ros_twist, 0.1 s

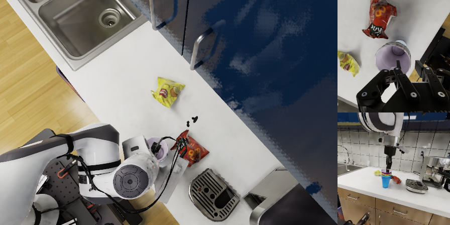R 443 -133 175, 17 12 -98, -92 -35 -20, 37. Camera 446 -221 1029, 17 20 -96, 75 -66 0

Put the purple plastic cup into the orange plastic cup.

twist: {linear: {x: -0.055, y: 0.017, z: 0.140}, angular: {x: 0.02, y: 0.01, z: 0.03}}
gripper: {position: 0.076}
